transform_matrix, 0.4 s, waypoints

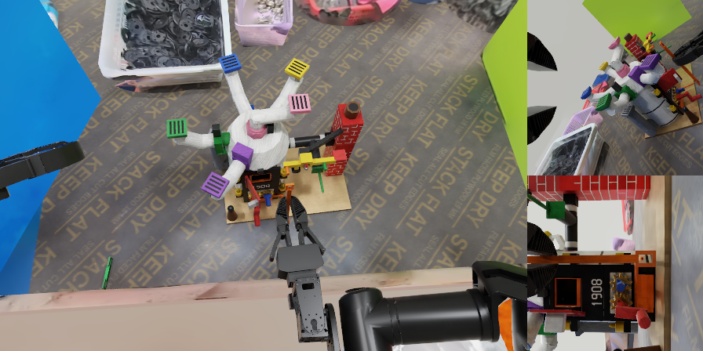R 427 -48 138, 99 13 -7, -13 99 0, 8. L 418 279 373, 61 -66 -44, 34 72 -61, 38. Camera 146 3 873, 42 0 -91, 0 -100 0
right matrix: -0.069 -0.126 0.990 0.427 -0.013 0.992 0.125 -0.048 -0.998 -0.004 -0.070 0.138; gripper: 0.008
left matrix: -0.720 0.337 0.606 0.418 -0.221 0.717 -0.661 0.279 -0.658 -0.610 -0.441 0.373; gripper: 0.038

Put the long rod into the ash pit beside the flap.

right matrix: 0.002 -0.125 0.992 0.421 -0.007 0.992 0.125 -0.049 -1.000 -0.008 0.002 0.141; gripper: 0.000
left matrix: -0.720 0.337 0.606 0.418 -0.221 0.716 -0.662 0.279 -0.657 -0.611 -0.441 0.373; gripper: 0.039
